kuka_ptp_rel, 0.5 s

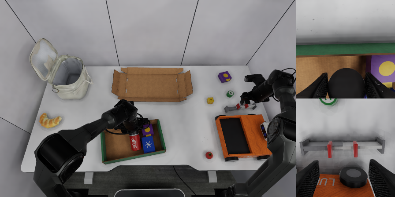R joints -22 120 -97 1 66 -30, 412 -472 99, 11 0 -99, 10 -99 1, 61. L joints -38 108 -71 0 53 -48, 288 82 70, 4 -4 -100, 18 -98 5, 46. Camera 10 19 856, 49 -1 -87, -1 -100 0

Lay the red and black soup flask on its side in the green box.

R: GRIP(60.9)
L: PTP_REL {A1 -0.98, A2 3.10, A3 0.10, A4 0.50, A5 -3.76, A6 -1.38}
L: GRIP(41.7)
